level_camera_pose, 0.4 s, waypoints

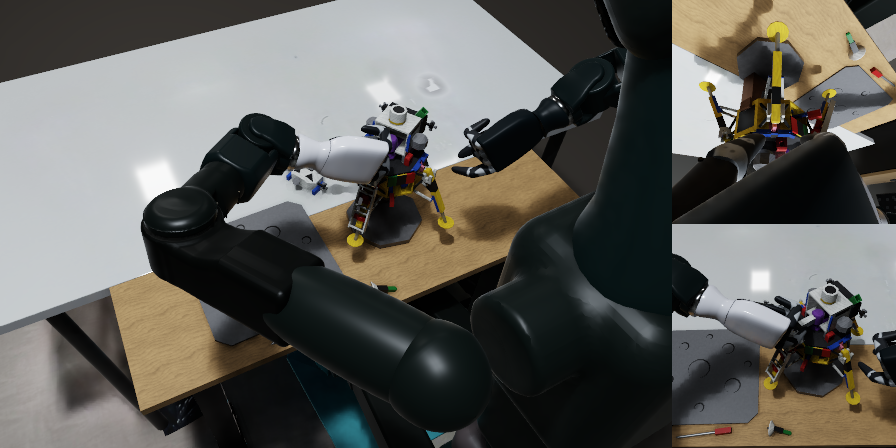R 209 664 672, -61 75 23, -39 -4 -92, 31, tips -29 55 215, -22 102 208, -28 67 143, -46 80 131, -69 89 130. L 81 669 694, 57 52 64, 77 -5 -64, 12, tips 9 78 217, 2 111 213, 16 73 153, 34 84 140, 58 94 142. Camera 901, 0 78 63, 100 0 0
R552666418439575523461496408031t500500500i500500500m500500500r500500500l500500500 L520667423557552564577495436012t500500500i500500500m500500500r500500500l500500500

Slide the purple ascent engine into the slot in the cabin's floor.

R552666418439575523461496408036i500499500 L521667425559552562575494434000t500499500
